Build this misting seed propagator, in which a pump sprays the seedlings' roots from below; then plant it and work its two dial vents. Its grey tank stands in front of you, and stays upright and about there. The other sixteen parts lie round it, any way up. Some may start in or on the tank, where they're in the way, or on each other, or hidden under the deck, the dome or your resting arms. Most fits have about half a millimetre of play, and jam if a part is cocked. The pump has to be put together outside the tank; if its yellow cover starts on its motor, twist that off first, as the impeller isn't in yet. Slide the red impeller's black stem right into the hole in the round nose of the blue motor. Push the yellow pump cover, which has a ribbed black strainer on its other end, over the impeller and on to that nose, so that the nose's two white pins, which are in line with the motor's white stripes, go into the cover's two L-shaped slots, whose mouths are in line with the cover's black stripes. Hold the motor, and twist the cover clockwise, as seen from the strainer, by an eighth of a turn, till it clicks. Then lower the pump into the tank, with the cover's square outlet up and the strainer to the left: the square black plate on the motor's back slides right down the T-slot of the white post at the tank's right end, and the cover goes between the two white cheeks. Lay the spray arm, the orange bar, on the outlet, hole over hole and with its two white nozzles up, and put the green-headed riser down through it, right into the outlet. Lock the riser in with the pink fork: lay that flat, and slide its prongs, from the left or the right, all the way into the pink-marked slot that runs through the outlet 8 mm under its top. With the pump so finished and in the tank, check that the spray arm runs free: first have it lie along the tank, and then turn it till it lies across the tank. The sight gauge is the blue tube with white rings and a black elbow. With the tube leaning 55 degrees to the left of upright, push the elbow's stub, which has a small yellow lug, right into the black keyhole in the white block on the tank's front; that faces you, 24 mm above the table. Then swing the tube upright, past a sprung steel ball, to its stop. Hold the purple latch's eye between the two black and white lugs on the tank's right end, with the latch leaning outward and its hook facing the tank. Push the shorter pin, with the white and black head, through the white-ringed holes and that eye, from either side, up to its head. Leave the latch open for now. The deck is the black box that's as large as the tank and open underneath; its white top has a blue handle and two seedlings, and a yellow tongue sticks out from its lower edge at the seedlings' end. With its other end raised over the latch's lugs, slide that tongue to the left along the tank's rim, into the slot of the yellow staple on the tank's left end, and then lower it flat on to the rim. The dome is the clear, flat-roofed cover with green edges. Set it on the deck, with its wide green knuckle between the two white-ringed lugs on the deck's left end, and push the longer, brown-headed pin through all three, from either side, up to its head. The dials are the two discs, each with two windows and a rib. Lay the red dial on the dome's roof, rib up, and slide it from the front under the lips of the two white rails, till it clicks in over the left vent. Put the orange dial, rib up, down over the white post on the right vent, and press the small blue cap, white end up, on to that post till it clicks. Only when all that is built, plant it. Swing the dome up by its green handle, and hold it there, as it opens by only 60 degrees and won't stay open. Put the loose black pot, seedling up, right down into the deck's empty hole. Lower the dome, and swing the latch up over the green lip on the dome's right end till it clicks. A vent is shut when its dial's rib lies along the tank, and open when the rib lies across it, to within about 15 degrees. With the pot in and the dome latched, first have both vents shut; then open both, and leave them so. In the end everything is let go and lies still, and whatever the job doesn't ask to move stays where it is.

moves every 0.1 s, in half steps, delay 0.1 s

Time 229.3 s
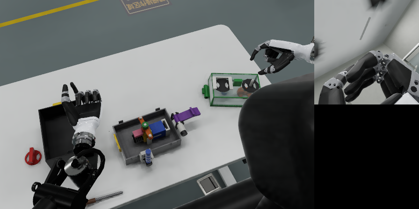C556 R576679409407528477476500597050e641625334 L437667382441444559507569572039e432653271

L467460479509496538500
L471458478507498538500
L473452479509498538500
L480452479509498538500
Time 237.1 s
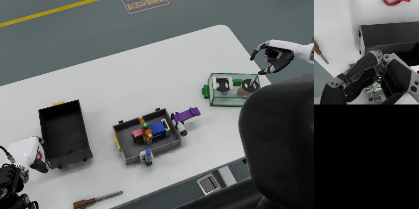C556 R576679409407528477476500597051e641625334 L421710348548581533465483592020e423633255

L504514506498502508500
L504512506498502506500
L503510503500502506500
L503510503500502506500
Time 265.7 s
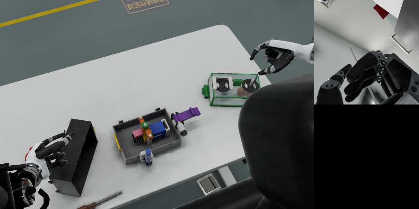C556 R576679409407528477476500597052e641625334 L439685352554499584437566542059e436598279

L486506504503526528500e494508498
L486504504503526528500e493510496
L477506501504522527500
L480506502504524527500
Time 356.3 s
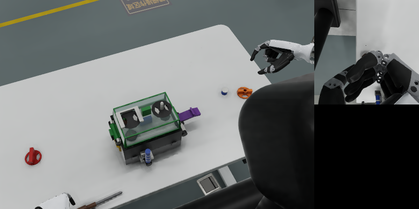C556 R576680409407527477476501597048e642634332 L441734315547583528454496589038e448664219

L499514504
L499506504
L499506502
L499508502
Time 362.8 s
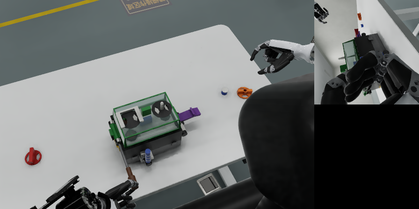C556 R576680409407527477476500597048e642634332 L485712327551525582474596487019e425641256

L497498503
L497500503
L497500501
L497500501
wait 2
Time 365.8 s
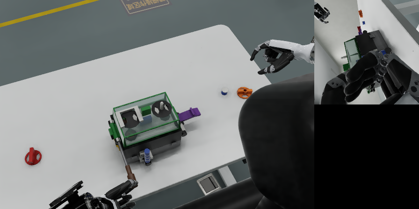C556 R576680409407527477476500597048e642634332 L485712328549521585471595493019e425642256

L497500510e497480522
L492494518
L491496516
L493498515
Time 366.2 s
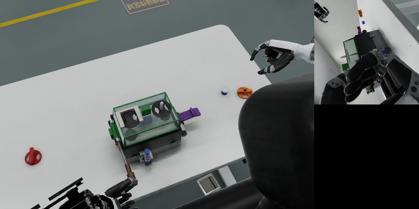C556 R576680409407527477476500597048e642634332 L484713330549522584471595493019e425640259

L496498513
L496498513e498482518
L496498513e500478521
L493496517
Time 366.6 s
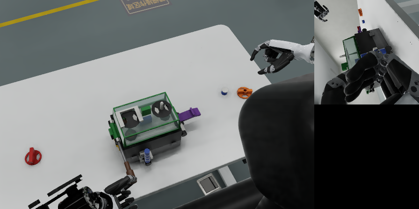C556 R576680409407527477476500597048e642634332 L484713331549521584471595492019e425639261

L493496515
L496496513
L495498515
L495498515e500484519
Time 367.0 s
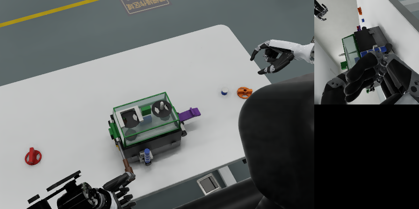C556 R576680409407527477476500597048e642634332 L483713334549522584471595492019e425637263

L496498513e500480521
L493496515
L493496517
L495498515
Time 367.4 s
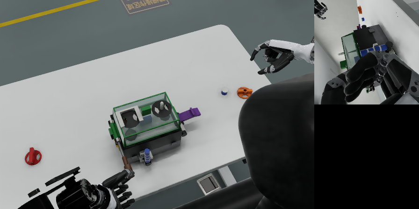C556 R576680409407527477476500597048e642634332 L482713336549522584471595493019e425635266

L496498513
L496498513e503484518
L493498515e502480520
L489494520
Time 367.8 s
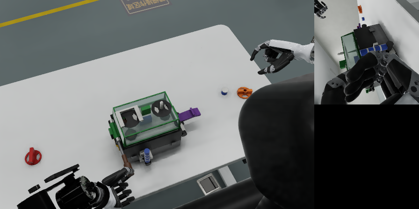C556 R576680409407527477476500597048e642634332 L482713337550522584472596492019e425633268

L489494520
L492496518
L494496517
L493496517
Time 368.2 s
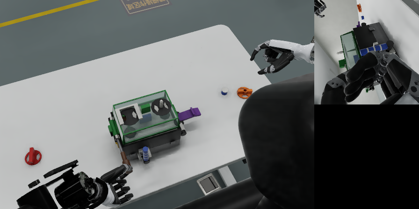C556 R576680409407527477476500597048e642634332 L480713339549522584471595492019e426632270

L493496517e503484518
L492496518e504482520
L500500500500500500490
L500500500
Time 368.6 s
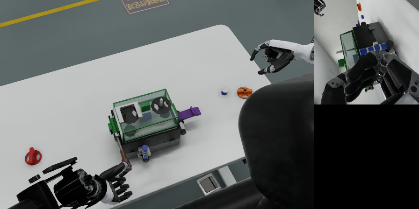C556 R576680409407527477476500597048e642634332 L480713341549522584471595492019e426630272

hold
hold
hold
hold
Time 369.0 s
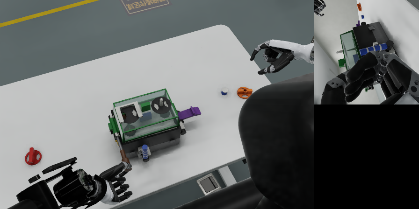C556 R576680409407527477476500597048e642634332 L480713340549522584472596492019e426630272

hold
L501498498
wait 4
L497500503
L495500509
L495500509
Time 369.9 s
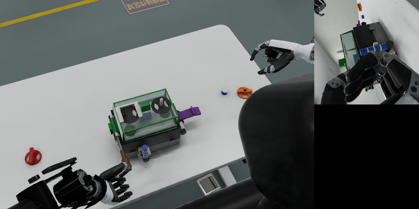C556 R576680409407527477476500597048e642634332 L480713340550522584472596492019e426630272

L494500511
L494500513
L500500500
L500500500
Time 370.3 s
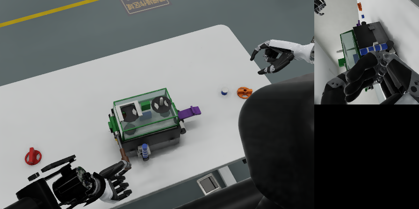C556 R576680409407527477476500597048e642634332 L479713341550522584472596492019e427630273

hold
hold
hold
L500498500499500497490
L502496501497500497490
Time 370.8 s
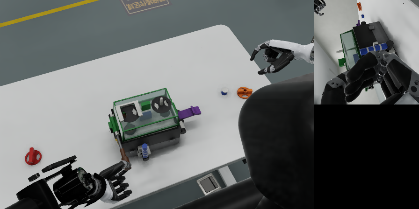C556 R576680409407527477476500597048e642634332 L480713341550522584472596492019e426630273

hold
hold
hold
hold
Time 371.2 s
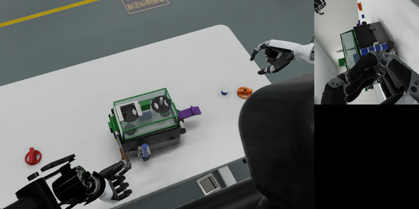C556 R576680409407527477476500597048e642634332 L480712341550522584473596491019e427630273

L499500504
L498500508
L497500510
L500500500
L500500500
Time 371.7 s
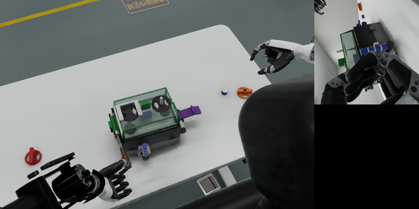C556 R576680409407527477476500597048e642634332 L480713342550523584473596490019e427630273

hold
hold
hold
hold
L498500499
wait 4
L497500503
L496500507
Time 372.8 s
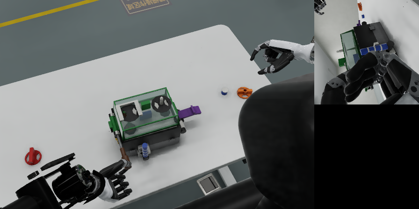C556 R576680409407527477476500597048e642634332 L480713342550522584473596490019e427630273

L496500507
L496500511
L496500513
L500500500
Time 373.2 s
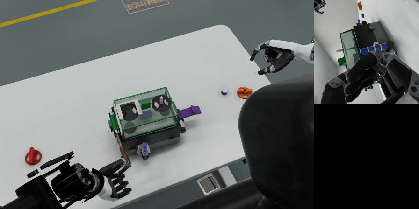C556 R576680409407527477476500597049e642634332 L479713343550522584473596490019e427630273

L500500500
hold
hold
hold
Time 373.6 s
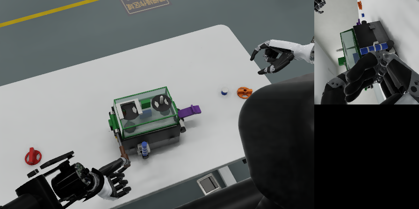C556 R576680409407527477476500597049e642634332 L479713343550522584473596490019e427630274

hold
L502500501498500499490
L504498499498498499490
L504498499
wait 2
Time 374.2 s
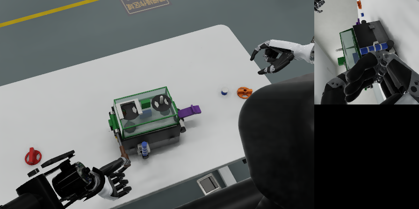C556 R576680409407527477476500597049e642634332 L479712343549523584473596489019e427630274

hold
L501500504
L499500508
L498500508
L500500500
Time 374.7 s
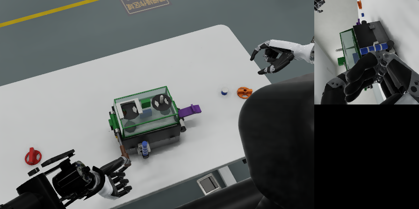C556 R576680409407527477476500597049e642634332 L479713344549523584474596489019e427630274

L500500500
hold
hold
hold
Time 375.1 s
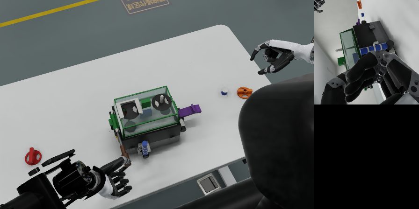C556 R576680409407527477476500597049e642634332 L479713344549523584473596489019e427630274

hold
L498500499
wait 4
L497500503
L496500507
L496500507
L494500511
L494500513
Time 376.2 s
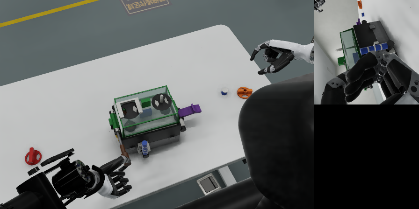C556 R576680409407527477476500597049e642634332 L479712345549523584474596489019e427630275

L494500511e506488514
L494500511e506486514
L500500500500500500490
L500500500
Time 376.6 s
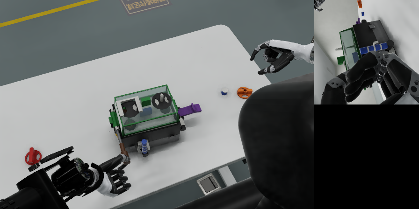C556 R576680409407527477476500597049e642634332 L479713346549523584474596489019e428629276

hold
hold
hold
hold
L499500497
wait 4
L499500504
L498500508
L498500508
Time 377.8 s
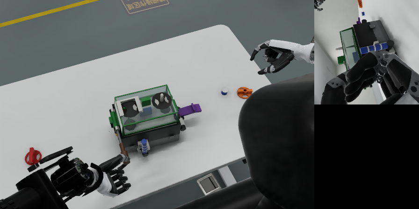C556 R576680409407527477476500597049e642634332 L478712346549523584475596489019e428628277

L494500511
L494500513
L494500511
L494500511
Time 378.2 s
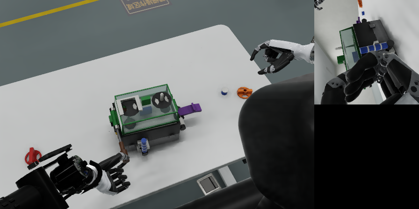C556 R576680409407527477476500597049e642634332 L478713347549523584475596489019e428628278

L493500515e506492514
L494500513e506490514
L500500500500500500490
L500500500
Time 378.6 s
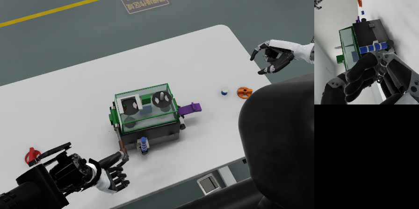C556 R576680409407527477476500597049e642634332 L477713348550523584475596488019e429627279

hold
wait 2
L496498501500504500490
L492498498498508499490
L492496498497508501490
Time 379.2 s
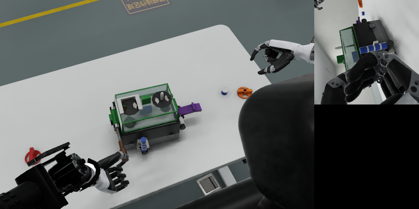C556 R576680409407527477476500597049e642634332 L477713348552523582475596488019e429627279

L496498501
hold
hold
hold
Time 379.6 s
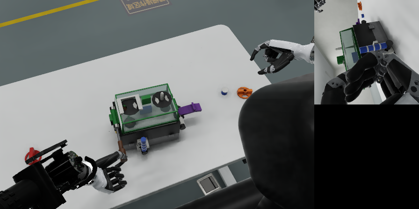C556 R576680409407527477476500597049e642634332 L476712347553524581475596488019e429626279

hold
L499500504
L497500510
L496500511
L496500511
L496500511
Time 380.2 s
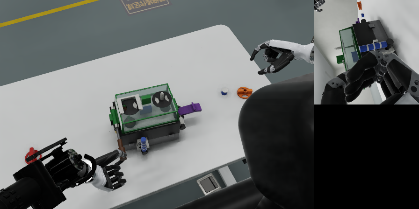C556 R576680409407527477476500597049e642634332 L476712349553524581475596488019e430626280

L496500511
L498500512
L498500508
L498500508
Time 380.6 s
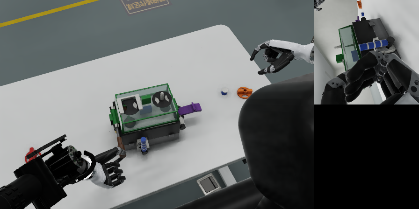C556 R576680409407527477476500597049e642634332 L475712351553524581474596488019e430627281

L497500510
L496500513
L497500510e506490513
L497500510e506490513
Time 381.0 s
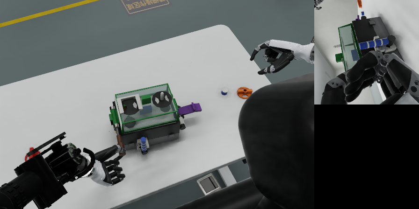C556 R576680409407527477476500597049e642634332 L475712353553524581475596488019e431627283

L500500500
L500500500
hold
hold
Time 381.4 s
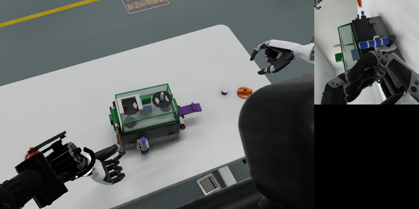C556 R576680409407527477476500597049e642634332 L475713353553524581474596489019e431626284

hold
L498500506
L497500510
L498500508
L498500508
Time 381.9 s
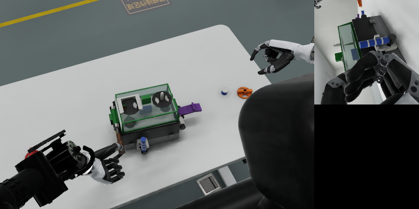C556 R576680409407527477476500597049e642634332 L475712354553524581475596488019e432626284

L497500510
L498500512
L498500512
L498500508e508490513
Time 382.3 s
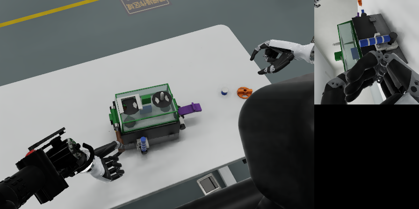C556 R576680409407527477476500597049e642634332 L474712356553524581474596488019e432626285

L498500508e510488514
L500500500
L500500500
hold
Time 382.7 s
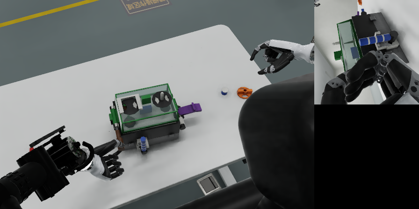C556 R576680409407527477476500597049e642634332 L474712357553524581474596488019e433625287

hold
hold
L499500504
L498500508
L497500510
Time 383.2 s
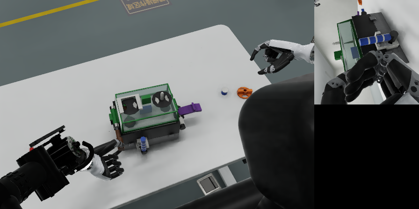C556 R576680409407527477476500597049e642634332 L474712357553524581475596488019e434625287

L500500500
L500500500
hold
hold
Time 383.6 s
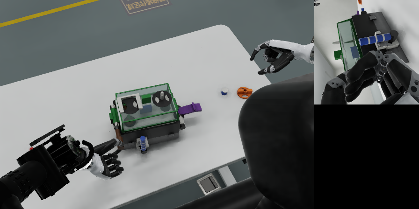C556 R576680409407527477476500597049e642634332 L474712357553524581474596488019e434625287

hold
hold
L498500499500502500490
L498500499500504500490
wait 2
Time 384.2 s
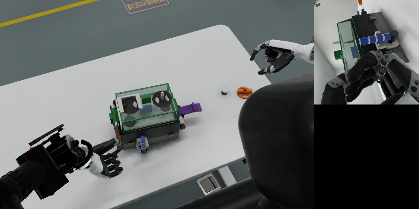C556 R576680409407527477476500597049e642634332 L473712357554524581474596489019e434625288

L499500502
L499500504
L498500506
L498500508
L498500508e510490514
